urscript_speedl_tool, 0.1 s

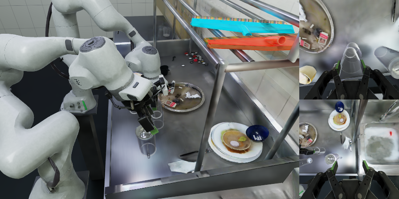R 18 493 505, 48 88 8, 15 1 -99, 87. L 39 706 874, 11 99 8, -13 9 -99, 71. Camera 850, 0 61 79, 100 -1 0

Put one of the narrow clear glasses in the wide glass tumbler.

speedl(in_tool([0.000, 0.000, 0.000, 0.00, 0.00, 0.00]), a=5) # right
rq_move(1) # right
speedl(in_tool([0.001, 0.003, 0.047, -0.04, -0.03, 0.01]), a=5) # left
rq_move(166) # left
